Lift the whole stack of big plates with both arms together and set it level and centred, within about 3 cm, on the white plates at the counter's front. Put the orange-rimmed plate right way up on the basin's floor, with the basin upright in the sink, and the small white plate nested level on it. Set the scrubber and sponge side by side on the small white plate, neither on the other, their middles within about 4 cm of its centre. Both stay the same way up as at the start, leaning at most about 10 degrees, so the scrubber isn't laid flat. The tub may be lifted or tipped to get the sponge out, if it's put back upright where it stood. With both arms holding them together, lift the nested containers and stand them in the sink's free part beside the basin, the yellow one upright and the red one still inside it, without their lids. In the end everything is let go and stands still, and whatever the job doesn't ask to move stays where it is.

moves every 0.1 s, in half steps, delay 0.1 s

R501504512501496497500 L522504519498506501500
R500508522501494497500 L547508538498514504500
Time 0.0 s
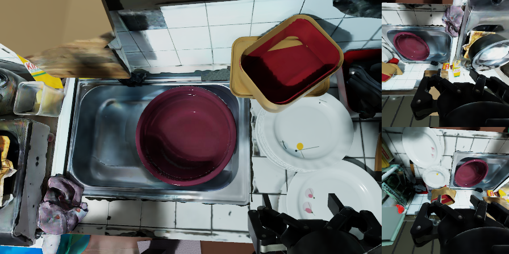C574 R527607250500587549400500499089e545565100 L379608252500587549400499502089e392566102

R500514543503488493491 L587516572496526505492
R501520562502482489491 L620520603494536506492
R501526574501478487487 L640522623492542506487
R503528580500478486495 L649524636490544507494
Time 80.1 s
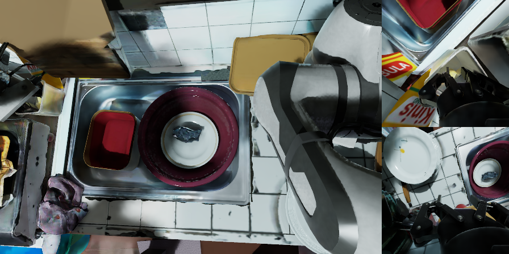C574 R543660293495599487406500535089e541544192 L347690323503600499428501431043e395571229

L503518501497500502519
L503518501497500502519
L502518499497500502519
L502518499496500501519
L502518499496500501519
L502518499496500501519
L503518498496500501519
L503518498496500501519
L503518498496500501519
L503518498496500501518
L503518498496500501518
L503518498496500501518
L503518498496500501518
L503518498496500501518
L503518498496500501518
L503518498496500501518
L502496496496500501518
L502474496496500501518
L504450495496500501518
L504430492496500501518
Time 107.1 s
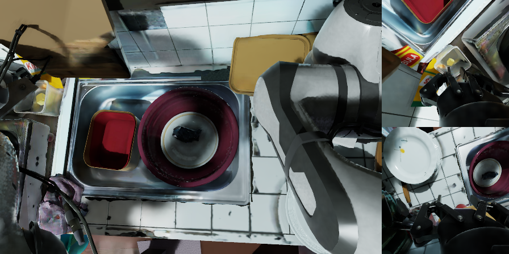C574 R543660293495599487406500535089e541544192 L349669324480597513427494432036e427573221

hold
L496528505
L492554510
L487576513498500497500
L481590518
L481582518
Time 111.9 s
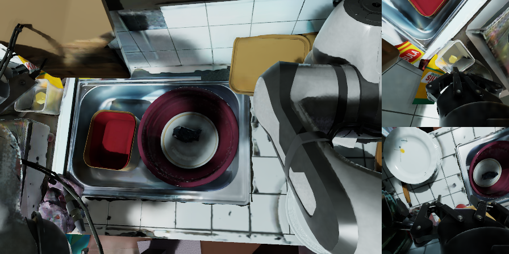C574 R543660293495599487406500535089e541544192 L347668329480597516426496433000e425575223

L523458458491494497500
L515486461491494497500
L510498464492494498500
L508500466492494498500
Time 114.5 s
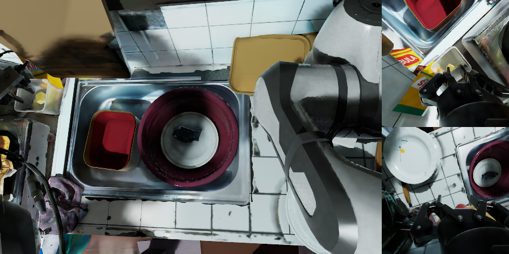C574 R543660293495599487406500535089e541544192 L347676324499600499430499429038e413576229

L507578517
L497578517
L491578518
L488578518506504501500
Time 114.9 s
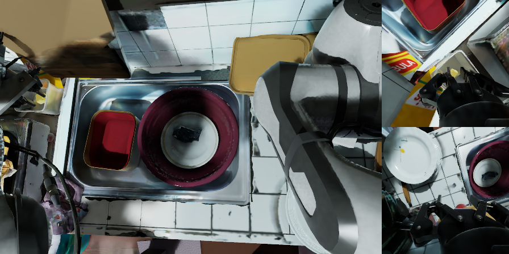C574 R543660293495599487406500535089e541544192 L349684324500600497429498429038e414580232

L488560515506504501500
L487542513506502501500
L490528514507502500524
L491520516506502498524
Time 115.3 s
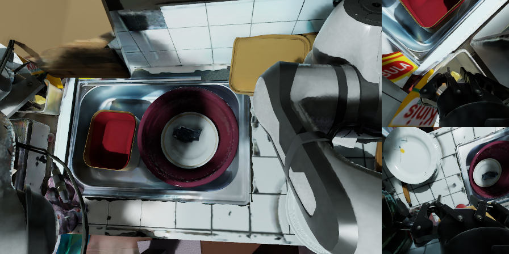C574 R543660293495599487406500535089e541544192 L349690324499600497429497429040e414583233

L493520514506502498521
L493520514506502498515
L495520513506502498514
L495518511504502499514
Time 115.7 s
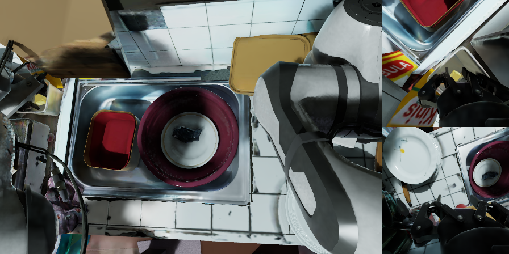C574 R543660293495599487406500535089e541544192 L348690325500600498429499430048e413583234

L496518508503502501514
L496516505501502502514
L497516502499500503514
L499516498498500501514
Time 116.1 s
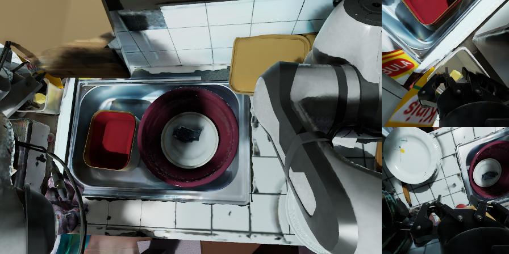C574 R543660293495599487406500535089e541544192 L348691326501600500428501430048e413584234

L499516498498500501514
L499514498498500501514
L499516498498500501514
L501516497498500501514
L499516496498500501514
L499516496498500501514
L499516496498500501514
L499516496498500501514
L499516496498500501514
L499516496498500501514
L499516496498500501514
L499516496498500501514
L499516496498500501514
L499516496498500501514
L499516496498500501514
L501492494498500501514
L502466492498500501514
L505444489498500501514
L504420485498498501514
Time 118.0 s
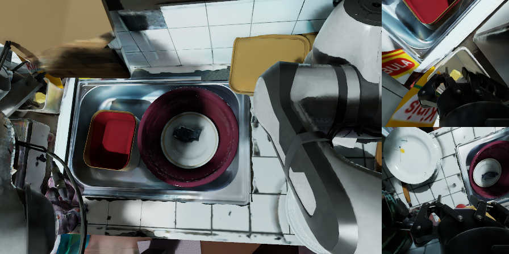C574 R543660293495599487406500535089e541544192 L348690327500600501428501430049e413584234

L508402480497498499514
L513390472494498499514
L516390460497498502514
L516392453499496506514
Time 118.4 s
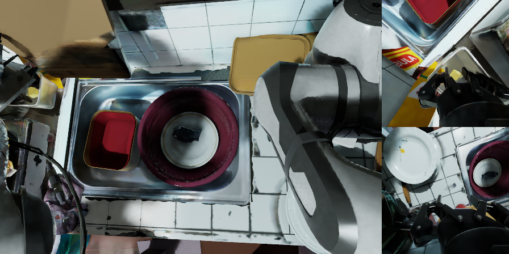C574 R543660293495599487406500535089e541544192 L347681328498600503427501431049e414581232

L519400442504496514514
L519408432510494522514
L519416427515494526514
L519422424519494528514
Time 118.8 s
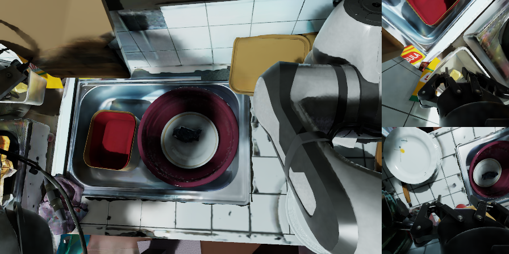C574 R543660293495599487406500535089e541544192 L348666326487599510427497432049e422574224

L516448431512496518513
L510470440506496508514
L502484453507494510514
L493488464512494518514
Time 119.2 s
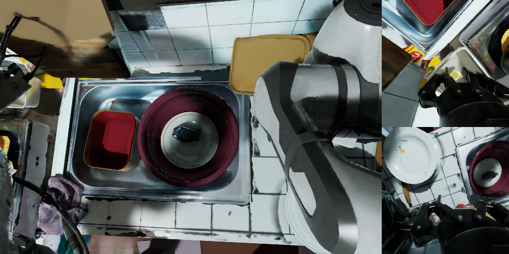C574 R543660293495599487406500535089e541544192 L350661322478596516427495432049e430570216

L496486469519494528514
L503486472523494535514
L506488469509494513513
L503490469492494491514
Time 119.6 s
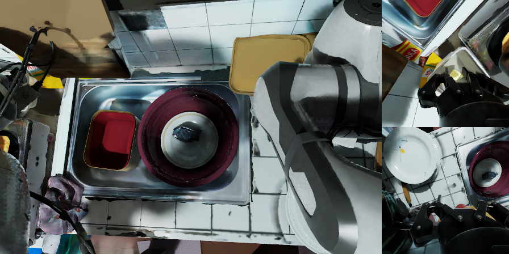C574 R543660293495599487406500535089e541544192 L350660321466591524428491431049e435570212

L493486476483494475513
L491482480478494464513
L496478486483496471513
L502478489488500479513
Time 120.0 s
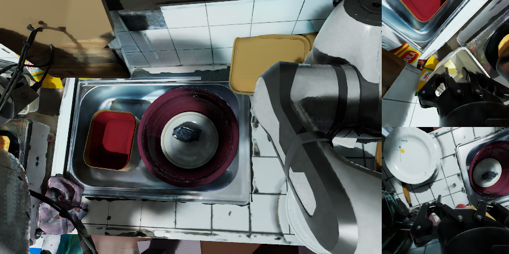C574 R543660293495599487406500535089e541544192 L349662319471594518430492429049e434570213

L509482489493500486513
L517486486493502490513
L516490484493502490513
L513488484494500492513
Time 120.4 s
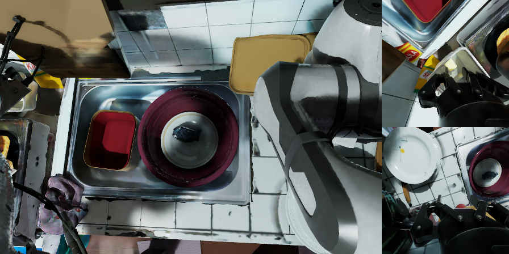C574 R543660293495599487406500535089e541544192 L348660319475595517429494430049e431569214

L509488484496500493513
L507488488498498494513
L502492492499498496513
L498496494499496498513
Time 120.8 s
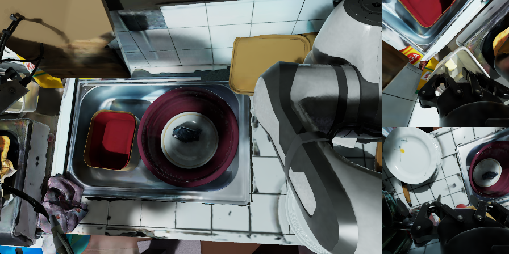C574 R543660293495599487406500535089e541544192 L350659318478596515428495431049e429566213

L497502495500498500513
L497504495499498503513
L498504497499498503513
L499504498499498503513
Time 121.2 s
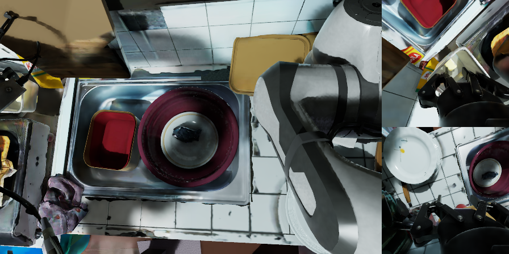C574 R543660293495599487406500535089e541544192 L350658318480597515429496430049e428565213

L499504498499500503513
L498502501499500503513
L498502501499500503513
R519500499501496497495 L512496489498500501513
R538498499504492495495 L523490477496500498513
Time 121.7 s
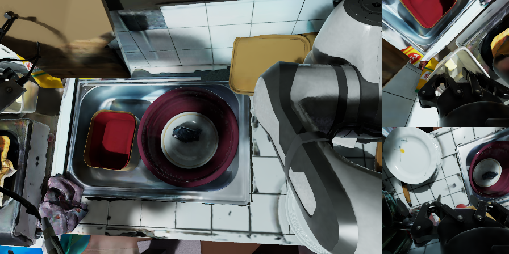C574 R543660293495599487406500535088e542544192 L350659317480597514429495430049e428565212

R570498496507484488487 L544480458493500493513
R598496495510476486491 L559472441491500487513
R613494492512470485484 L572466432491500482513
R619492490513468484492 L583466427491500480513
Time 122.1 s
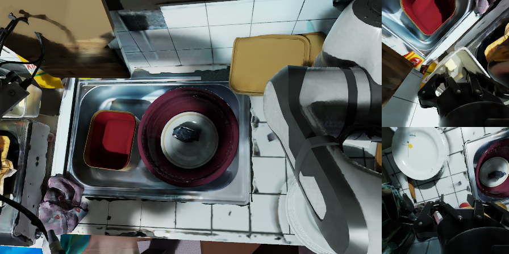C574 R551660293501599489405504530074e543544192 L355656312481598510429494430049e432564208

R618492488512466482485 L599474429491508480513
R613492489512466482492 L613484431491514480513
R609492490512464482484 L631498436492526481513
R610494491513464484491 L646508441493532486513
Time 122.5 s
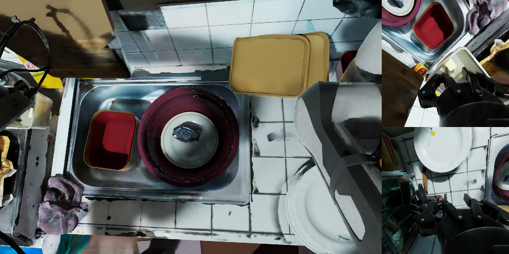C574 R569659292511599495402512517057e546542188 L370653302488599505426495433049e435559197

R610494491513464484484 L654516442494538487513
R611492490512466482491 L655518444494542487513
R594492490512470485489 L653518448494544487513
R577494492510474486500 L651516452494546487513
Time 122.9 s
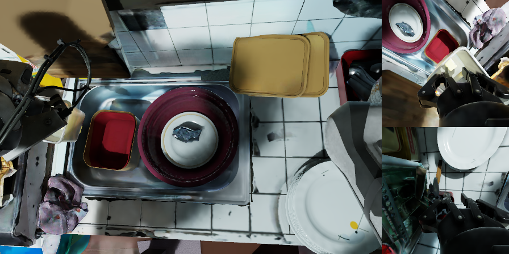C574 R586659291520598503402520503039e549542185 L393655294493600503416496447049e438556185

R545494496506480491500 L652516461494546487513
R523496499504484495500 L654516467496546486513
R510496501503488498500 L656516477498548489513
R507496503503490498500 L660520484498550489513
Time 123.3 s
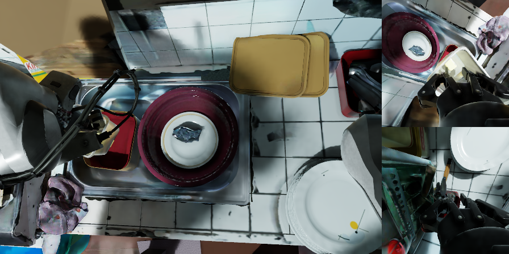C574 R593658290524597506403524498036e550541183 L416658287495600500406496467049e441555175

R507496500503492498500 L665522495501550490513
R507496500502492499500 L669522507501550490513
R507498500502494499500 L671520515503552491513
R506498498 L673518521505552489513
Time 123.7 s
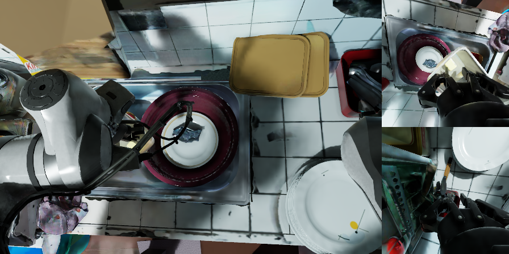C574 R593658290524597508403524495036e550541183 L440663282495600498401495491049e443556172

R504498499 L671518525505552489513
L668520527505550489513
L664522529503550491513
L665524531503550491513
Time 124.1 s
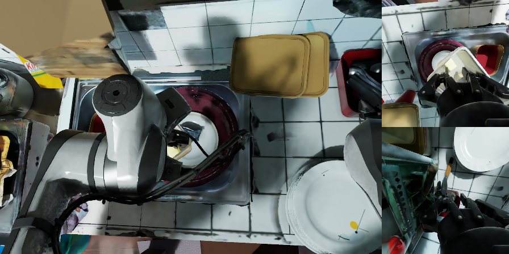C574 R594658290524597509403525494036e550541182 L465667281497600498401497516049e446559172

L665526531503550493513
L667530530503552493513
L668532527501552494513
L670534523499552496513
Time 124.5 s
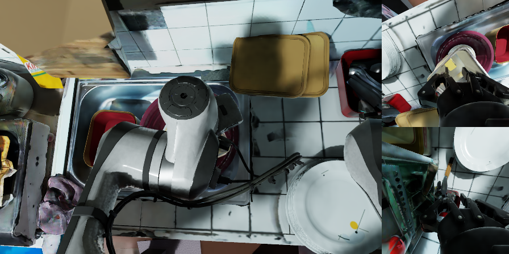C574 R594658290524597509403525494036e550541182 L490670282498600501408498540049e451564176

L664536522498550497513
L661538522496550498513
L642548521496538498513
L624556520496526498513
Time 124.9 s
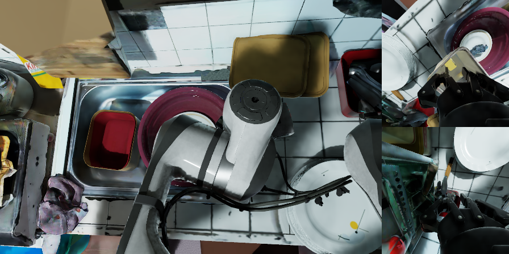C574 R594658290524597509403525494036e550541182 L513674282498600502420498561049e457574181

L604564519495516496513
L593568517495510496513
L575566515495506496513
L564560513495502496513
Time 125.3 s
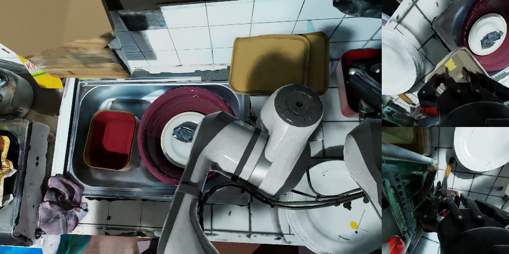C574 R593658290524597509403525494036e550541182 L528684283498600502426497568049e463586187

L546552510494500494513
L530544509494500494513
L520540508494500494513
L516536506493500493513
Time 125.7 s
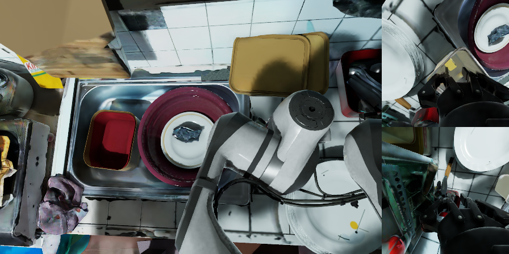C574 R593658290524597509403525494036e550541182 L532690284497600503427496568049e465592189

L517526503494498492513
L517518503494498492513
L518510505494500492513
L515512504496500493513
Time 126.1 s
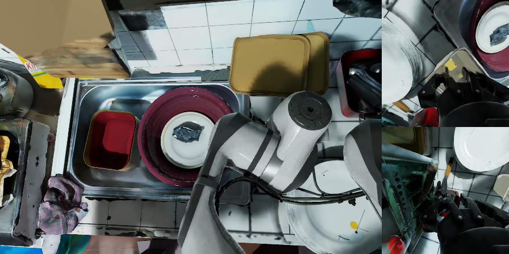C574 R593658290524597509403525494036e550541182 L532692284497600502427496568049e465594190

L515512504496500493513
L515510504496500493513
L512510504496500493513
L507510503497500495513
L503508501499502498513
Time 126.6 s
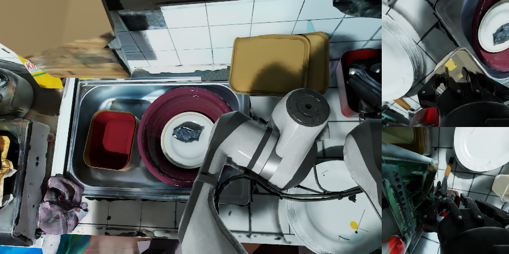C574 R593658290524597509403525494036e550541182 L534693285499600500426499567049e465595191

L499506498500502500513
L499506498500502500513
L498506497500502500513
L498506497500502500513
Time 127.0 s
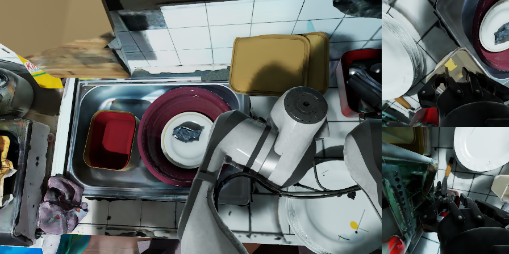C574 R593658290524597509403525494036e550541182 L534693285500600500426500567049e465595192

L498506497500500500513
L498506497501500502513
L498504497501500502513
L498504497501500502513
L498504497501500502513
L498504497501500502513
L498504497501500502487
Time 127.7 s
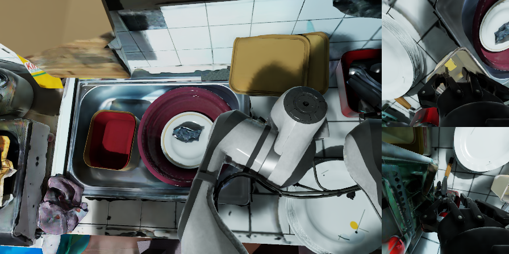C574 R593658290524597509403525494036e550541182 L534693285500600500426500568049e465595192

L498504497501500502487
L498504497501500502487
L498504497
hold
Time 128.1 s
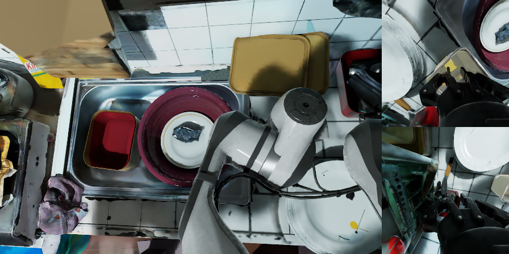C574 R593658290524597509403525494036e550541182 L534695284499600499427500568037e465596192

L502484506
L502482506
L502482506
L501484504
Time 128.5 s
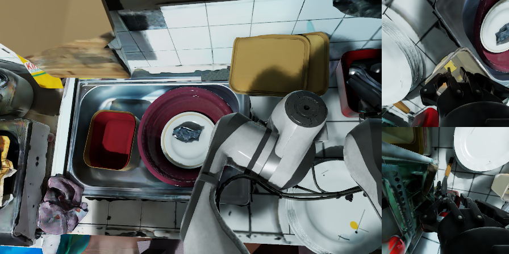C574 R593658290524597509403525494036e550541182 L534696284499600500427499568036e465596192

L501486502
L500490500
L499494498
L498472497
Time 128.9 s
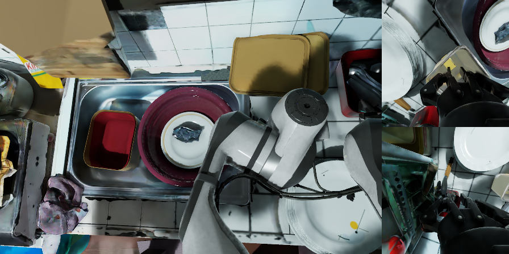C574 R593658290524597509403525494036e550541183 L534694285500600501427500568036e465595192

L496448498
L495424496
L493410493
L482408488495500503500
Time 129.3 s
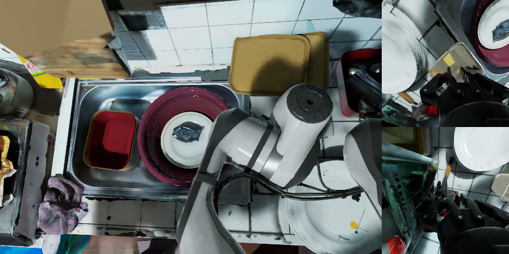C574 R593658290524597509403525494036e550541183 L536687286502600502427500568036e464593191

L475410488494500506500
R472500497497480507500 L437424489493490504500
R445500496496458515500 L400436490491480501500
R420500496493440522500 L360450488489470498500
